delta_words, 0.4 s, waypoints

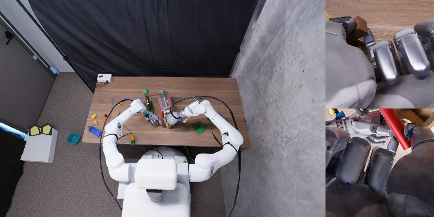R 38 1269 546, -15 85 50, 98 7 17, 13, tips -52 -151 231, -51 -173 232, -28 -145 135, -6 -146 132, 13 -153 122. L -27 1369 544, 64 7 -76, -12 99 -1, 14, tips -65 156 214, -67 179 216, -37 152 123, -16 154 122, 3 162 113. Camera 1455, -2 89 46, 100 2 0

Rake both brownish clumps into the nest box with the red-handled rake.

R down 14 near 4 tipaway 0 close 8t500500500i500499500 L right 1 near 1 close 14t500500500i500499500r500500500
